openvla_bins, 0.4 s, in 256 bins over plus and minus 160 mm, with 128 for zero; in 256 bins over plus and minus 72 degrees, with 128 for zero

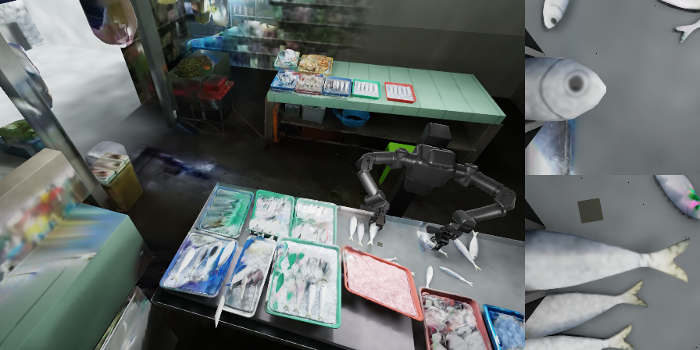R 830 390 1898, -7 79 60, -89 -32 31, 54. L 1182 488 1774, -15 68 72, 27 -67 69, 56. Camera 1717, 0 -71 -71

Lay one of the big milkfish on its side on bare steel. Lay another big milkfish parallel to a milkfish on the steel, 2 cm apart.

128 128 128 128 128 128 117 62 149 170 128 128 128 124
